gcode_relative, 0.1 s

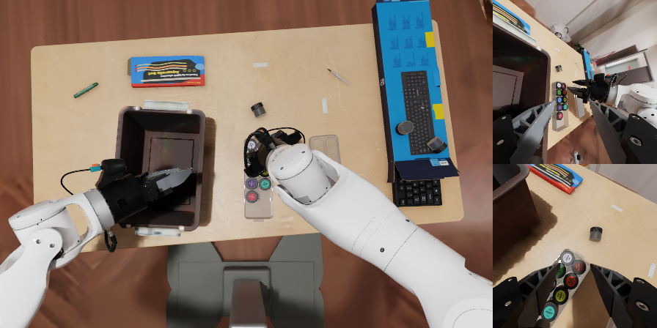R 556 -34 95, 37 23 -90, 60 -80 5, 52. L 482 146 227, 44 -75 -50, -9 -59 80, 53. Camera 444 18 875, 9 -1 -100, 0 -100 1

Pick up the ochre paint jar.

T1 G91 G1 X23.6 Y-4.6 Z-5.6 A1.9 B-2.6 C-1.6 S54.2
T2 G91 G1 X0.0 Y0.0 Z0.0 A0.0 B0.0 C0.0 S54.2
